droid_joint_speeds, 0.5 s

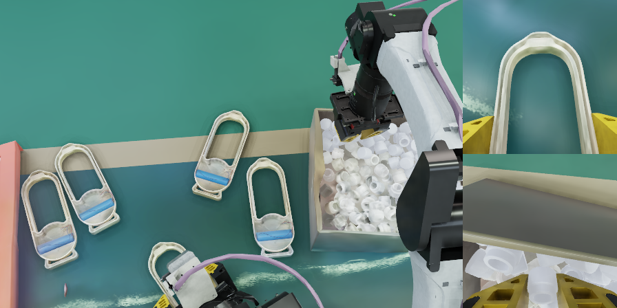R joints 1 135 125 -85 0 -6, 437 -225 79, -9 -1 -100, 12 -99 -1, 19. L joints -63 101 42 -39 -50 -99, 214 83 18, 65 41 -64, 54 -84 0, 68. Camera 57 24 806, 44 -4 -90, -9 -100 0

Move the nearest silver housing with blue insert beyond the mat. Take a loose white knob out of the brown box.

[0.13, -0.77, -0.88, 0.52, -0.10, 0.02, 0.92, 0.11, -0.44, -0.28, 0.40, 0.01, 0.75, 0.42]
